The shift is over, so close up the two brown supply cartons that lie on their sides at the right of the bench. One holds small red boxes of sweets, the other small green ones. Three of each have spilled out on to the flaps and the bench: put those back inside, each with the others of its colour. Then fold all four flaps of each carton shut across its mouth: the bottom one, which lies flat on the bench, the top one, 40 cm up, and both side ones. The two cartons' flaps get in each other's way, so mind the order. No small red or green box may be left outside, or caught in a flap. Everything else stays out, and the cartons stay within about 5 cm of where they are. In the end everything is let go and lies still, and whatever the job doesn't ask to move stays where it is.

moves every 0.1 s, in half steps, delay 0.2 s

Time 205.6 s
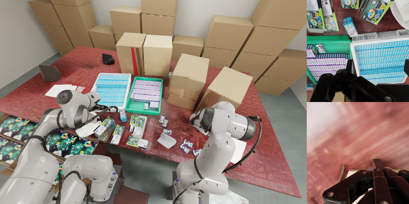C550 R619770380500600500434500575000e584616316 L410674376503588547401497511088e411628226

R500502514
R500502514
R503500510
R507498505
R507490505
R505484505
R507472505
R507460505
R507446505
R507434505
R500436496
R490444487
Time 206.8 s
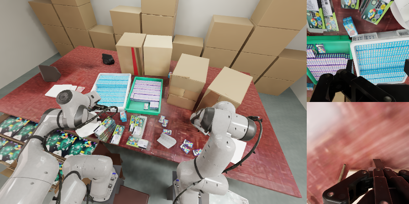C550 R619768380499600499434501575000e584615315 L410674376503588547401497511088e411628226

R485468480
R480492470
R480520466
R480540468
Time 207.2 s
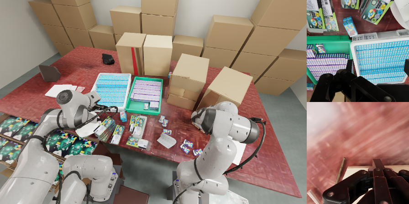C550 R619763381499600501434499575000e583613312 L410674376503588547401497511088e411628226

R488538481
R493532493
R498520502
R503510510
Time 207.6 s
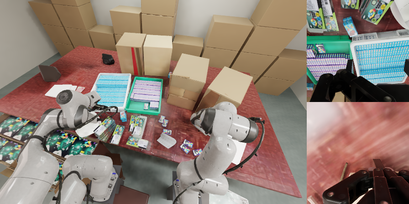C550 R619767379500600501434500575000e583614313 L410674376503588547401497511088e411628226

R503504510
R506498513
R506486513502498500500
R506474513504498498500
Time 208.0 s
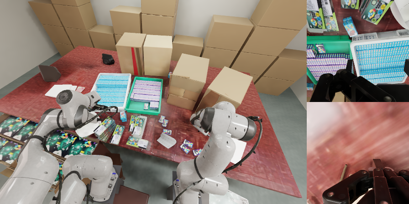C550 R619769380500600500434500575000e584616316 L410674376503588547401497511088e411628226

R508458513507498495500
R508440515511500493500
R513418521515500488500
R517402522518502484500
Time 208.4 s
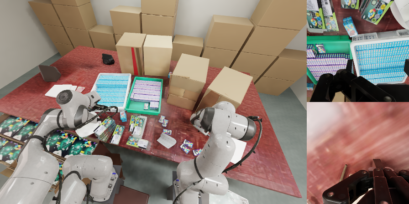C550 R619769380500600500434500575000e584615315 L410674376503588547401497511088e411628226

R521396526522504481500
R522396530524508481500
R531404539524510481500
R535414544524512483500
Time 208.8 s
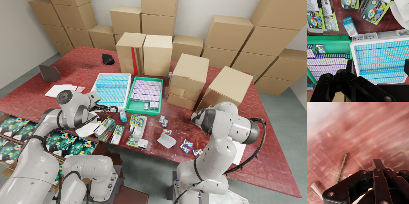C550 R622761384505600505434500575000e582612311 L410674376503588547401497511088e411628226

R540432548520514485500
R538448548517512488500
R524464535511510493500
R520478534509508495500
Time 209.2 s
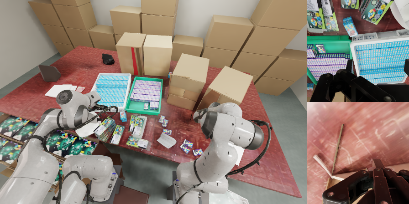C550 R630747393515597518437495578000e580609305 L410674376503588547401497511088e411628226

R518488532507508495500
R518494532505508495500
R513500525504506496500
R511502521504506498500
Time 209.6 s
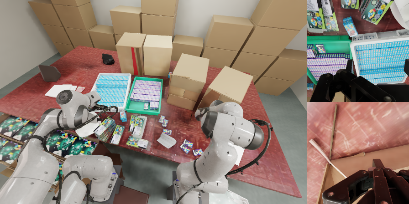C550 R635742399518596523440493580000e580610306 L410674376503588547401497511088e411628226

R506504517
R504504516
R504504514502504498500
R503504510
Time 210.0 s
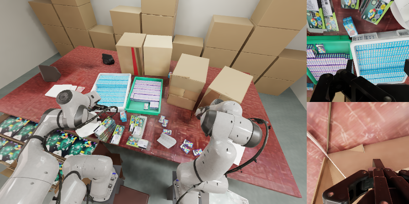C550 R638742402520595524441492580000e581611308 L410674376503588547401497511088e411628226

R503504510
R501504508
R499504506
R494504501
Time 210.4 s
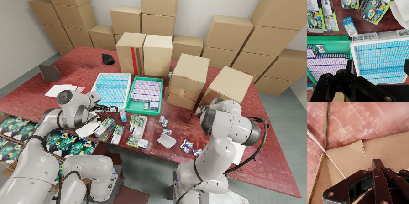C550 R640742405521594525441492581000e582612310 L410674376503588547401497511088e411628226

R492504497
R491504495
R491504493
R489504493
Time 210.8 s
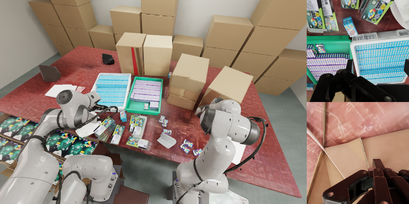C550 R641742406522594525441492581000e582612311 L410674376503588547401497511088e411628226

R489504493
R489502493
R491502493
R491502493
R493500493
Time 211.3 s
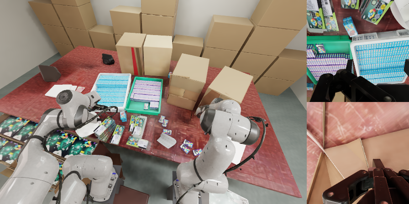C550 R641742406522594525443492581000e582613311 L410674376503588547401497511088e411628226

R495498495
R500496496
R500496498
R502494498
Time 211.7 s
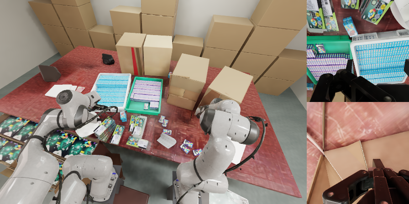C550 R640743406521595525443492581000e582613311 L410674376503588547401497511088e411628226

R500494498
R500494498
R498496498
hold
hold
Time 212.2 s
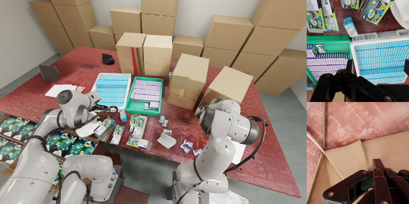C550 R640742405522594525442492581000e582612311 L410674376503588547401497511088e411628226

hold
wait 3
R481494478
R463488456
R460486454
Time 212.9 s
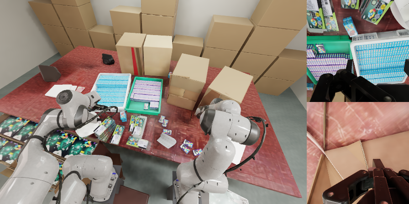C550 R639742405522595525442492581000e581612310 L410674376503588547401497511088e411628226

R447462444500496504540
R440442439501492506540
R436414435499488508540
R433396431495484511540
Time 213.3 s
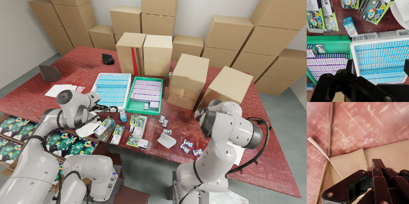C550 R634740399521595524442493581007e579609304 L410674376503588547401497511088e411628226

R431382432493482513540
R431376432493478513540
R450410450497482510540
R466446468499488506540
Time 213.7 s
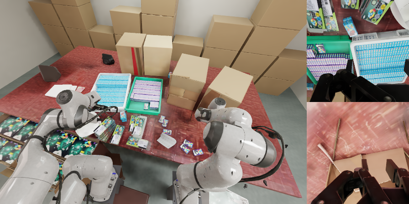C550 R625727391515596522438492578043e576603288 L410674376503588547401497511088e411628226

R482478484500492504533
R491500495498494502524
R496506502498496502515
R499504506498496502506
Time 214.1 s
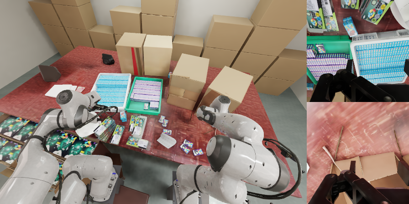C550 R620718385512597522435490575078e574602274 L410674376503588547401497511088e411628226

R499500508
R501500508
R503500508
R505500507
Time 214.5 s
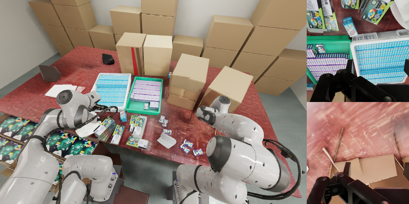C550 R619718384510597522434490574089e574602274 L410674376503588547401497511088e411628226

R507500507
R506498503
R504498502
hold
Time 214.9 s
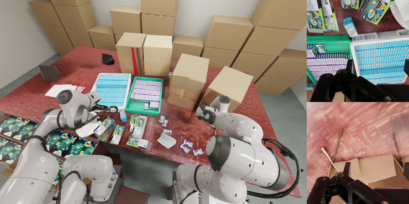C550 R619719385510597522433490574089e574602274 L410674376503588547401497511088e411628226

hold
hold
hold
hold
hold
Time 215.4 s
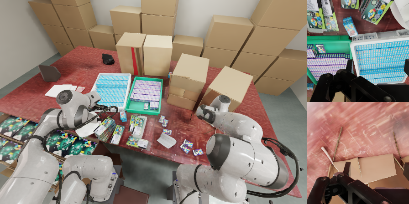C550 R620718386510597522433490574089e574602275 L410674376503588547401497511088e411628226

hold
hold
hold
hold
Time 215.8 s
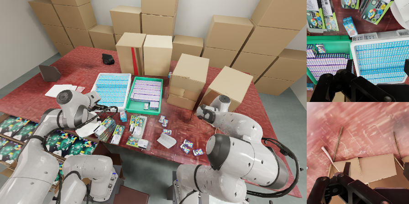C550 R620718386510597522434491574089e574602275 L410674376503588547401497511088e411628226

hold
hold
hold
hold
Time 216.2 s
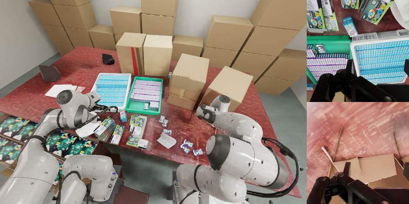C550 R620718386510597522434491574089e574602275 L410674376503588547401497511088e411628226

hold
hold
hold
hold
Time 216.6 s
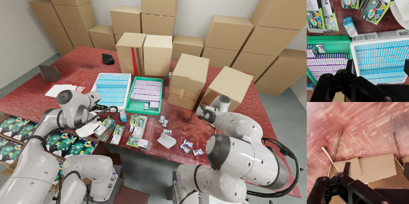C550 R620718386510597522434491574089e574602275 L410674376503588547401497511088e411628226

done
